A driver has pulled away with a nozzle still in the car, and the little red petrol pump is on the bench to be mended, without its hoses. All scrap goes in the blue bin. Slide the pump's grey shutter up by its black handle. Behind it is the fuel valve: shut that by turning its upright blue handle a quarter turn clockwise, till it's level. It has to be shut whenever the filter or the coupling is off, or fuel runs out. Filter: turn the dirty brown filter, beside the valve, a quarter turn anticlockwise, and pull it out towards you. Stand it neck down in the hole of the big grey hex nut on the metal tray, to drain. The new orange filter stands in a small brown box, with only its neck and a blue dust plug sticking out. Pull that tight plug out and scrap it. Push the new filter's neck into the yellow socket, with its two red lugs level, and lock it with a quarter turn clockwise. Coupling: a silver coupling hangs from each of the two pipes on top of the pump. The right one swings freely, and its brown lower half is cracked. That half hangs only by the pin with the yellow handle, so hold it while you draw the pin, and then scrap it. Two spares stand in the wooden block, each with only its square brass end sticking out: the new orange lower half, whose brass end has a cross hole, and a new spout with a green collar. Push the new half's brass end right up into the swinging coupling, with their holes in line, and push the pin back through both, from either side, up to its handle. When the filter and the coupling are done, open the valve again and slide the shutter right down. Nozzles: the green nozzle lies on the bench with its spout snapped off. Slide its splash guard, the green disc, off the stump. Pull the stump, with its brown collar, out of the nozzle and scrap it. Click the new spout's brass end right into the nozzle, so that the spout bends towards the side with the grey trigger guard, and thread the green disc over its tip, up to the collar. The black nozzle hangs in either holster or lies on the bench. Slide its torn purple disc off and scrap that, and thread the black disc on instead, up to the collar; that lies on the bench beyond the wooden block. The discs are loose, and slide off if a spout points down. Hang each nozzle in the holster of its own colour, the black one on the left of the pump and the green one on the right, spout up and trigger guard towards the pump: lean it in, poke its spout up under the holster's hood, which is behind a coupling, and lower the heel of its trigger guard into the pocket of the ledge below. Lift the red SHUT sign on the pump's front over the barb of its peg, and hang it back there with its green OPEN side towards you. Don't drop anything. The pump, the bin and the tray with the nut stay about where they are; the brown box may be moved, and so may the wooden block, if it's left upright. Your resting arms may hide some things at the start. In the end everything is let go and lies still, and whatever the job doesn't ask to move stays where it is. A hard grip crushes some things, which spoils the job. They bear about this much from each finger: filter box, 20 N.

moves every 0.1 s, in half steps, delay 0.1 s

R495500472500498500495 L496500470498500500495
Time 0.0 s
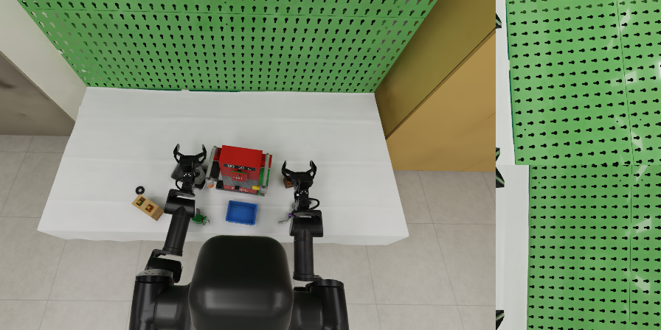C565 R561752378499500600600499501105e561756234 L439756399498491600600509503105e429754256

R493500444498494500495 L489500441496502500495
R492508429496494500500e548494430 L482506425e448506427
R497508452e557492453 L487508447e450498451
R489508451496494498494 L495508448496502502491
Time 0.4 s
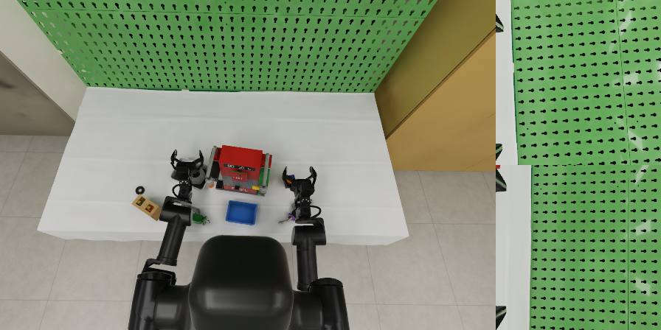C565 R561752369497501600600499503101e565755226 L436756389498493600600509503101e425754247

R487502439498492498494 L493502436494502500491
R490506429498492498495e551480435 L486506425494502500493
R497508452e560478457 L487506449
R491508451496494498493 L489508449496502500490e468488452
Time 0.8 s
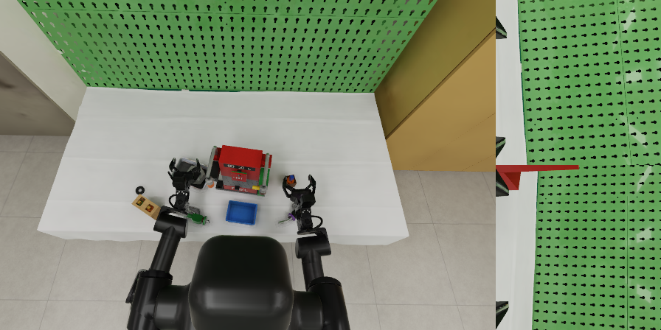C565 R559752358493501600600498507095e573752215 L435756377500495600600508501092e419753236

R487502439496494500493 L487502437496502500490e465484440
R490504427496494500495 L486506425496502502493
R495506450e540472460 L489508447
R495508452498496500493e542470462 L489506447496500500491
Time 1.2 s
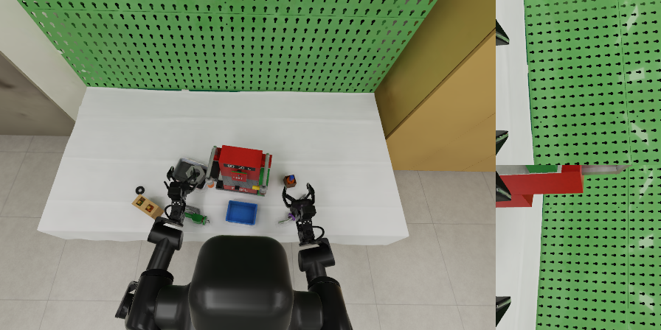C565 R557752345489503599599498511087e579747204 L433756364501498600600508499082e413750223

R489504439498492500493 L487500435496500500491
R488508429496492500495 L486504425494502500493
R495506452 L489506449
R493506450496494498493 L499510450496502500490
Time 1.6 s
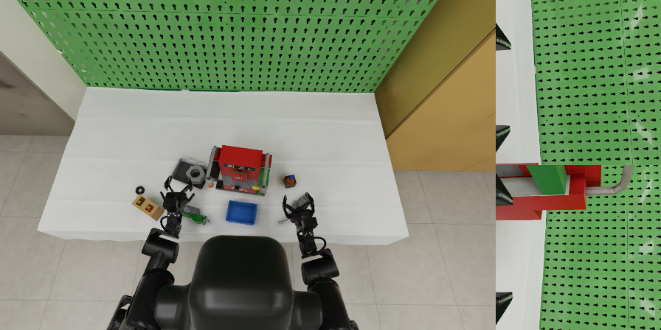C565 R555752335485504599599499515082e584741196 L431757354501500600600507498074e411746213

R487504437496492498493 L507510436494502500490
R484510427496490498495 L510516426492502500493
R490508453496494500500 L507512452
R484512457494490500492 L518516471496502500493
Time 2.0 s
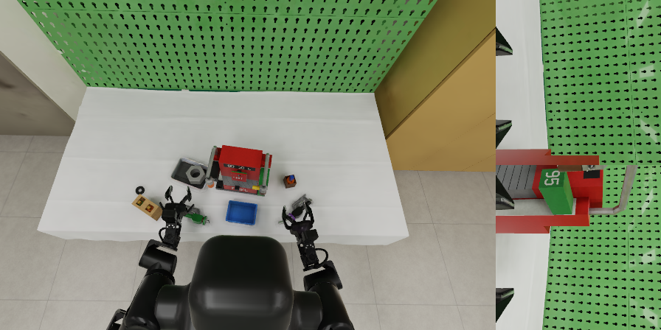C565 R553753324480506598598498520075e586734187 L433759342503504600600506497065e410742205

R473512445494484498492 L529518475494502500494
R469518432492482498495 L540524472492502498500
R463520436492480498491 L553530483492504498494
R461522442492478498492 L562534493492504498495
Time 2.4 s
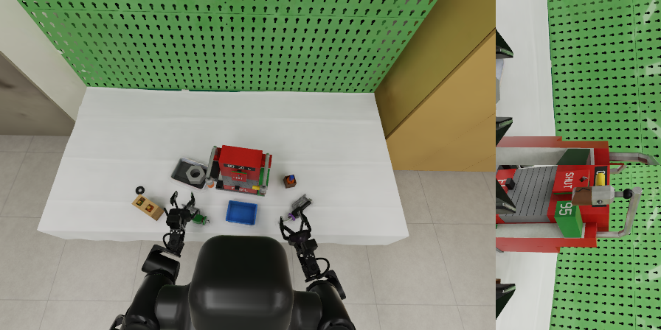C565 R546755312468510594595498532066e590726182 L440763338505508600600506495058e412742202

R459522446492476498495 L566534499494504498500
R459524450492476498491 L568534504494502498500
R458522452492476500492 L568534508492502498500
R460522452492478500495 L570532510494504498500
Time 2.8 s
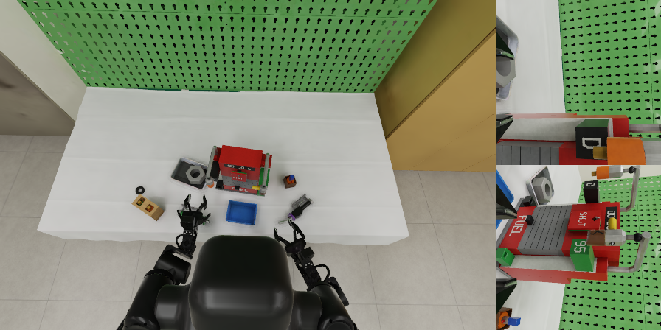C565 R538759302453514587588499548055e594721180 L453770338507513599600505493056e417745204

R474516467494486498500 L546520506
R489510485496494498500 L546522506496502498493
R496502496 L556528507494502498493
L568532508492504498495e514518535
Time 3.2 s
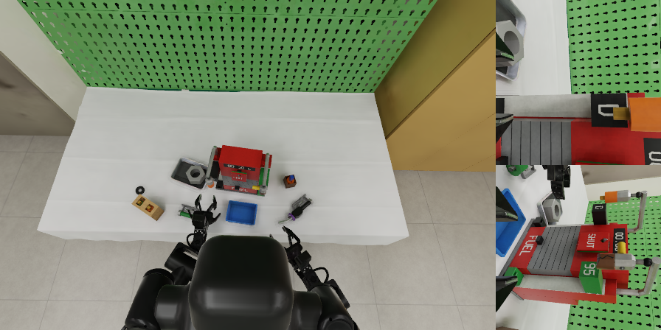C565 R535761298448517584585500553054e596719180 L464776339508516598600503491050e421749208

L546520506e498512532
L548518509496504500495
L558528507494502500500
L566530507494502498500
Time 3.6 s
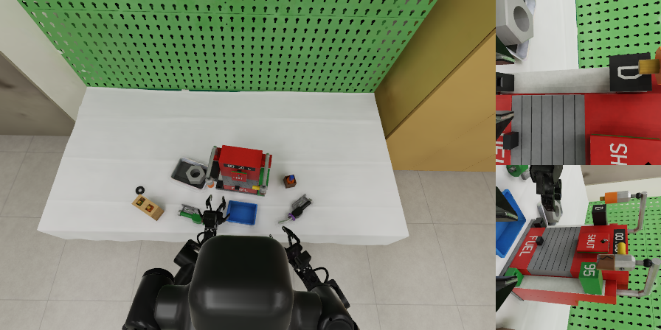C565 R535761298447517583585500553054e596718180 L476782340510521597599502489046e424752214

L548522507e506512532
L540518506498502498500e494508536
L538514506498504500500
L536514506
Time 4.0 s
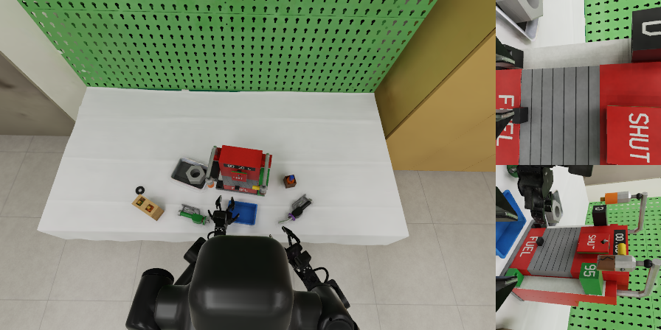C565 R535761298447517583585500553054e596718180 L483786341511523597599501488045e427754218

L528512505498502500500
L524508503e493504526
L518506503498502500500e487502527
L516506503
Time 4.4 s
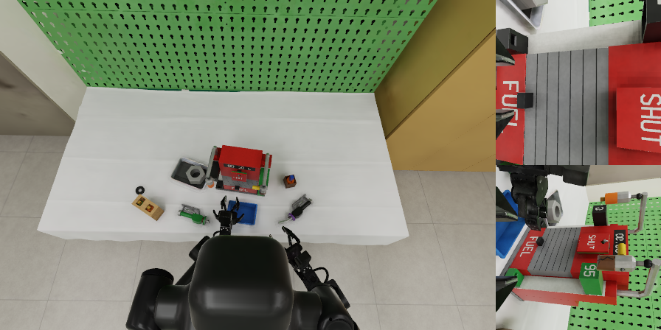C565 R535761298447517583585500553054e596718180 L488788341512525596599500487045e428755222

L514506503
L516508503
L516504503498500498500e495502522
L510502503e487500523
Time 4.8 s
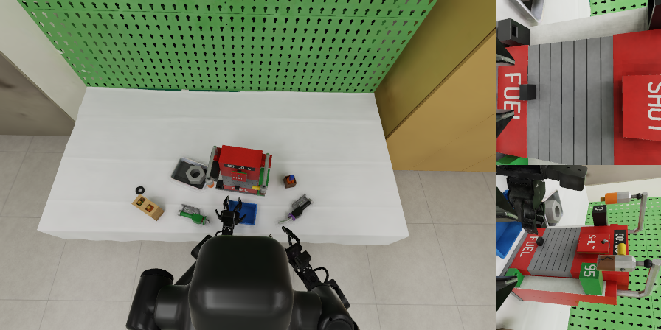C565 R535761298447517583585500553054e596718180 L490790341512526596599499488045e428755224

L506498504
hold
hold
hold
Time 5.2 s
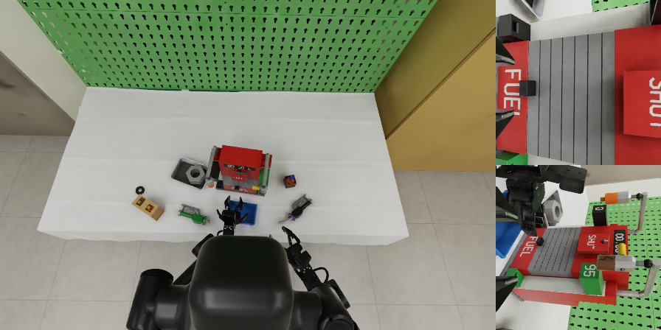C565 R535761298447517583585500553054e596718180 L491789342513526596599500487045e428756228

hold
L505508528
L509516557500502502500
L509510561
L504504546
L504504534e498500542
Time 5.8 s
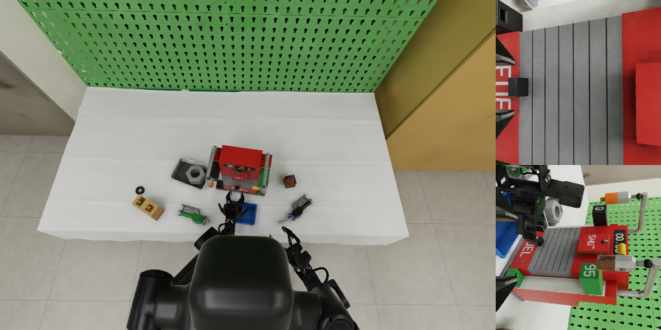C565 R535761298447517583585500553054e596718180 L492793351513526596599501486045e430757234

L503500520e492498532
L501496510
hold
hold
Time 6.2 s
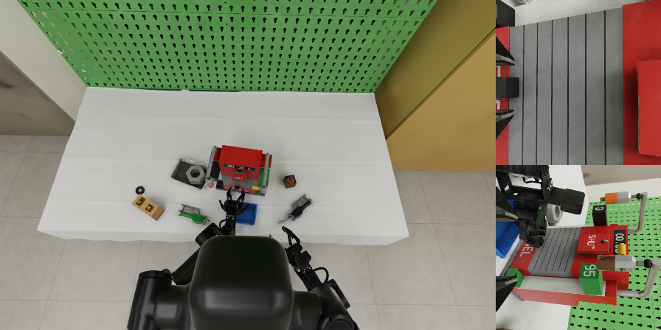C565 R535761298447517583585500553054e596718180 L493793354513526596599500486045e430757238

L500500500500500500470
L500500500500500500470
L500500500500500500480
L500500500500500500493
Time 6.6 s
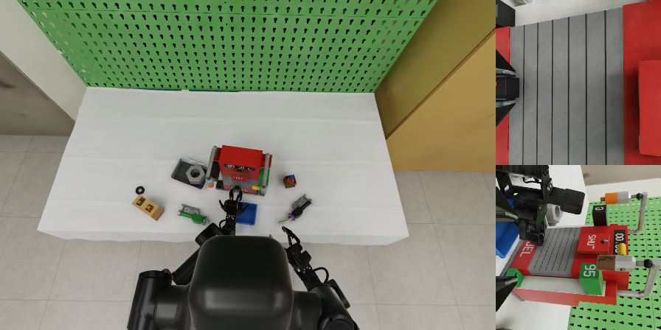C565 R535761298447517583585500553054e596718180 L493793354513526596599500486022e429757238

L500500500500500500493
L500500500500500500493
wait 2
L500472500
L500444500
L500426500
L502426500
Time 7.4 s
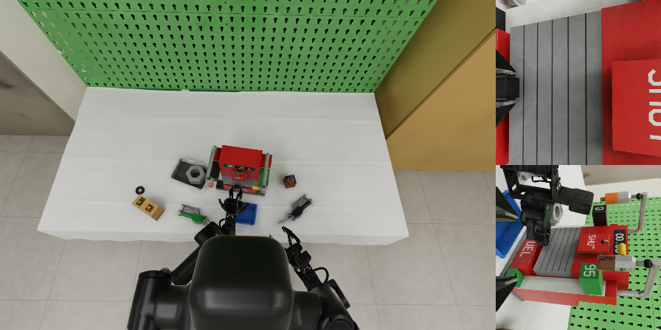C565 R535761298447517583585500553054e596718180 L493785354513527595599501486022e427756238

L502426500e477494513
L500424500e477494517
L500424502
L500424502
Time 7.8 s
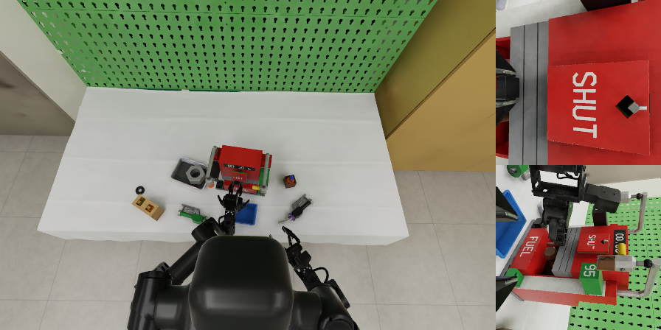C565 R535761298447517583585500553054e596718180 L493771354513527595599501486022e424755240

L500452502
L500478502
L500492502
L500492502
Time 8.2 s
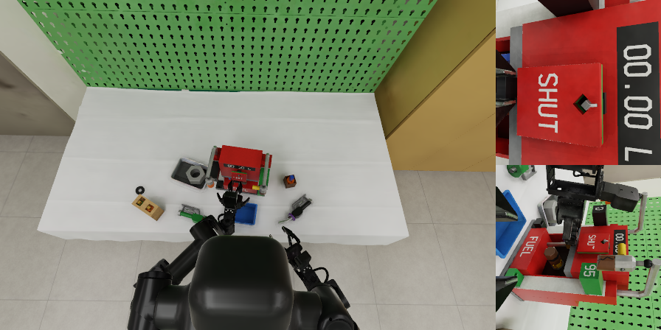C565 R535761298447517583585500553054e596718180 L493766354513527595599501486022e424755241

L500492502
L500492502
L500494500
L500496500
L500496502
L500498500
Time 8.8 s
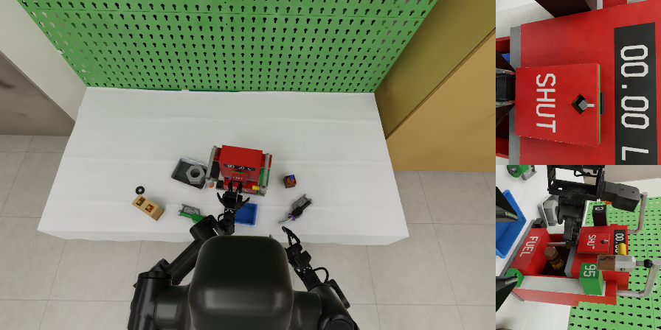C565 R535761298447517583585500553054e596718180 L493765354513526596599501486022e424755241

L500498500
L500498500502500500514
L500498500502500500514
L500504500500500500511
L500506498
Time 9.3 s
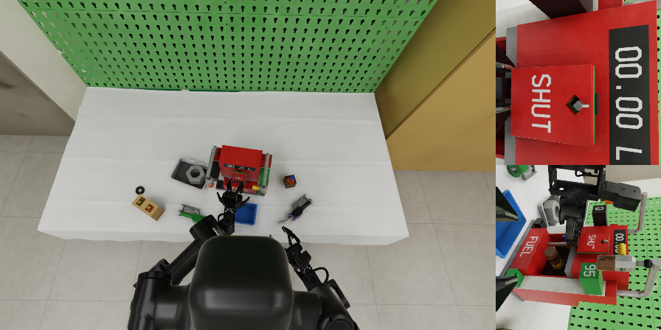C565 R535761298447517583585500553054e596718180 L493764354513525596599500486034e423755241

L500506498
L500504498
hold
L495498472
L491492445
L481508437512502499493
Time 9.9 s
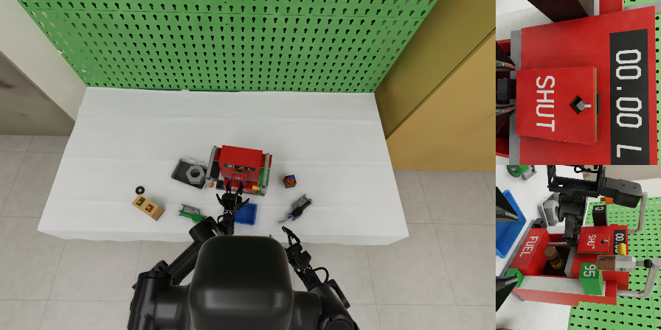C565 R535761298447517583585500553054e596718180 L492764349513525596599501487035e421754237

L469528440524502497493
L476544455514502499494
L485538485506500500495
L485518511510500499500
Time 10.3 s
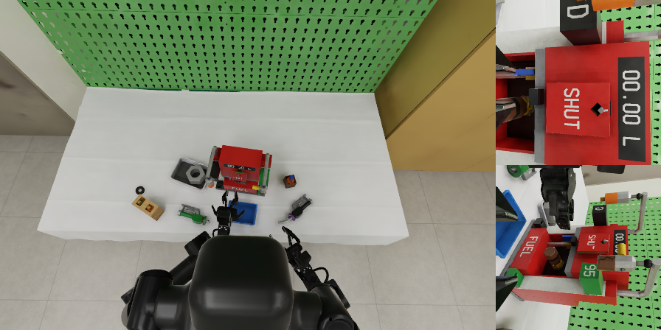C565 R535761298447517583585500553054e596718180 L487768342514510598599500486027e416752231

L482522537514500499492
L479520555516500499494
L481514551512498499500
L492506544508498498500
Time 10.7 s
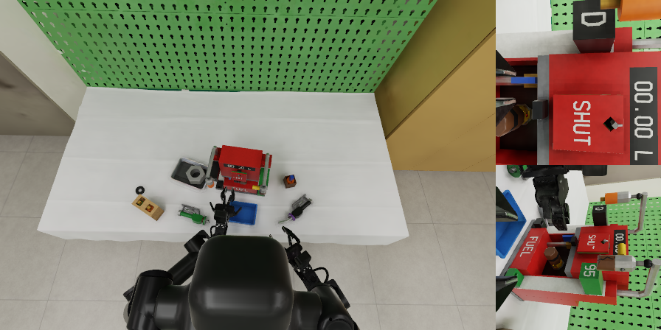C565 R535761298447517583585500553054e596718180 L484772349515502599599500485021e417753233

L500500540
L498496536
L499494524
L499496520
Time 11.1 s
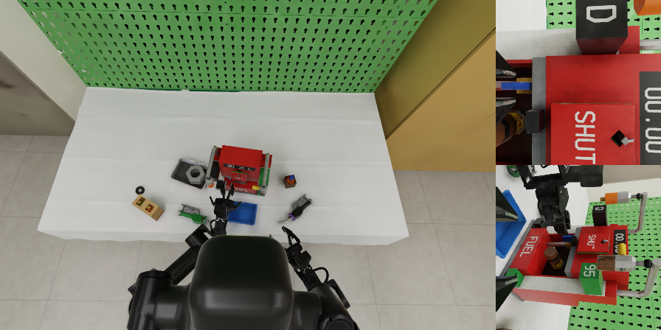C565 R535761298447517583585500553054e596718180 L484773355515500599599501485021e420754237

L501496520
L501496520
L501496520
L501496520
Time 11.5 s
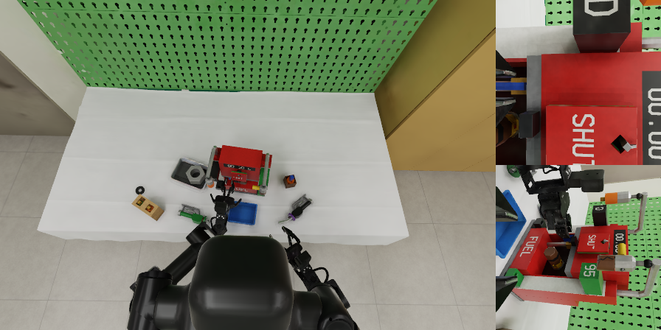C565 R535761298447517583585500553054e596718180 L484772358515500599599500485021e421754240

L501496520
L501496514
L500498508
L498498504
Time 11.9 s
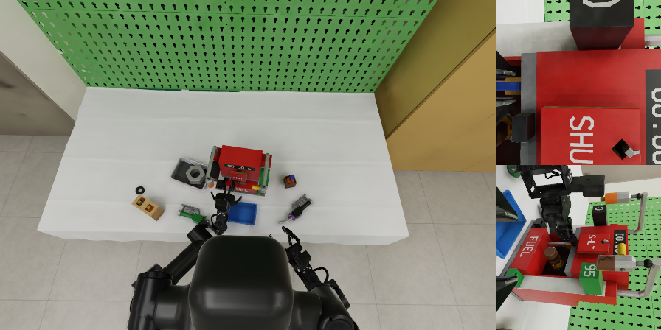C565 R535761298447517583585500553054e596718180 L485772360515500599599501485021e422755241

L498498504
L498498504
L498498504502498500486
L500498502502500500486
L500498502500500500492
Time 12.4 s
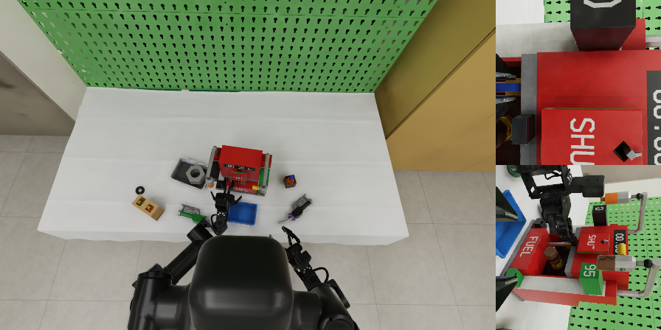C565 R535761298447517583585500553054e596718180 L484772360514500599599501486009e422755241

hold
hold
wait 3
L500498500504500530500
L500498500509500561500
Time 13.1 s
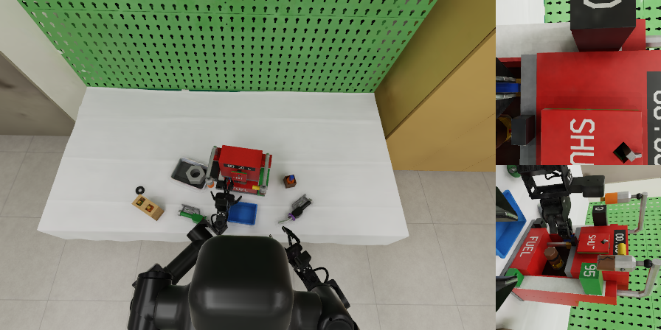C565 R535761298447517583585500553054e596718180 L484772360514500599598516486009e420754243

L502498500510502571500
L502496500512502571500
L502496500512500571500
L502498500510500571500
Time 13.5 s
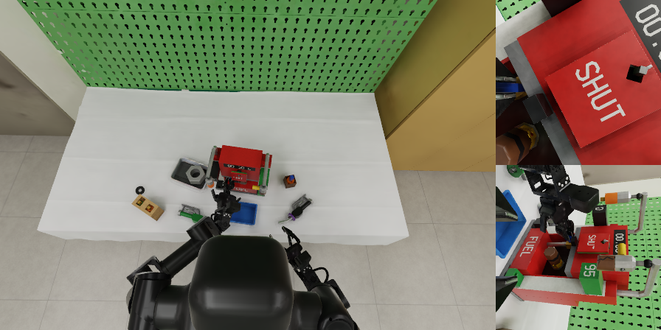C565 R535761298447517583585500553054e596718180 L484772360514500599576564490009e416751248

L502498500510502571500
L502498500510502571500
L504498500510502571500
L504498500510502571500
